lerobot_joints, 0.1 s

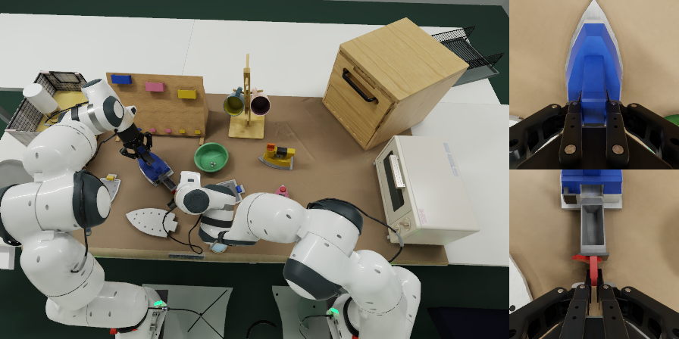R joints 60 33 -4 -104 -30 169 41, 401 275 27, 40 39 -83, 72 -70 2, 8. L joints -5 17 12 -108 -16 108 -30, 544 428 69, -23 -24 -94, 73 -68 0, 25. Camera -28 -24 1046, 48 1 -88, 3 -100 1
{"right_j1.pos": 60.2, "right_j2.pos": 33.2, "right_j3.pos": -4.2, "right_j4.pos": -104.5, "right_j5.pos": -29.8, "right_j6.pos": 169.4, "right_j7.pos": 40.6, "right_grip.pos": 10, "left_j1.pos": -5.0, "left_j2.pos": 16.7, "left_j3.pos": 11.9, "left_j4.pos": -108.0, "left_j5.pos": -15.8, "left_j6.pos": 107.7, "left_j7.pos": -29.6, "left_grip.pos": 28}

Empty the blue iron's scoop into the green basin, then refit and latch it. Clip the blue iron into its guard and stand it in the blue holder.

{"right_j1.pos": 58.8, "right_j2.pos": 32.6, "right_j3.pos": -2.7, "right_j4.pos": -104.7, "right_j5.pos": -28.7, "right_j6.pos": 169.4, "right_j7.pos": 39.4, "right_grip.pos": 0, "left_j1.pos": -5.0, "left_j2.pos": 16.8, "left_j3.pos": 11.8, "left_j4.pos": -109.0, "left_j5.pos": -15.9, "left_j6.pos": 108.2, "left_j7.pos": -29.4, "left_grip.pos": 0}
